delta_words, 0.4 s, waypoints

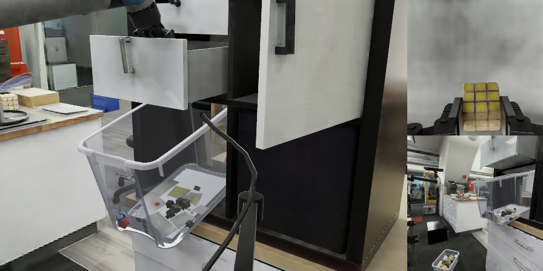R -110 110 1127, 30 87 39, 79 0 -61, 28. Camera 570, 0 28 96, 100 0 0

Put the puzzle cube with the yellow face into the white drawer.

R right 5 down 16 away 11 tipnear 1 close 28
